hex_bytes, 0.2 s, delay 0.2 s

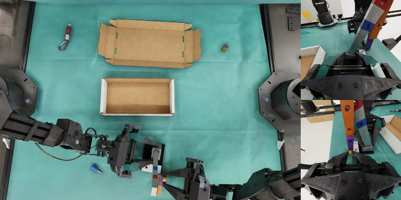R 59 647 -114, -85 51 13, 17 3 98, 21. L 23 651 -36, 94 31 -14, -17 5 -98, 41. Camera 684, 2 98 20, 100 -2 0

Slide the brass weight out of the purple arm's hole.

7DE8137C98827FD7B0FFF7F5804802800800800FFF
